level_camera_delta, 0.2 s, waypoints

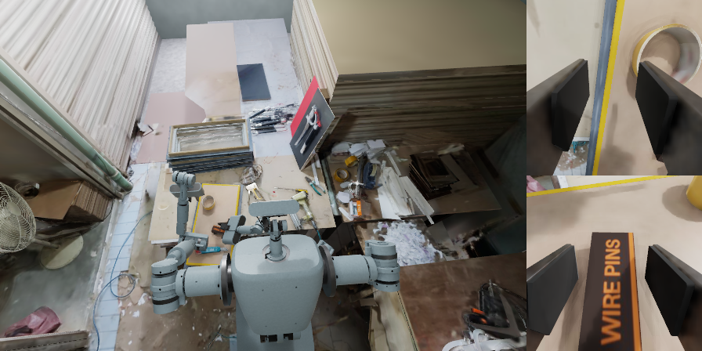R -261 1302 398, -74 64 20, 27 1 96, 54. L -404 1227 553, -1 100 9, 100 0 8, 36. Camera 1375, -1 87 50, 100 1 0

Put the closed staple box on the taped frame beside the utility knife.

R506482498500500500499 L500500500500500500499
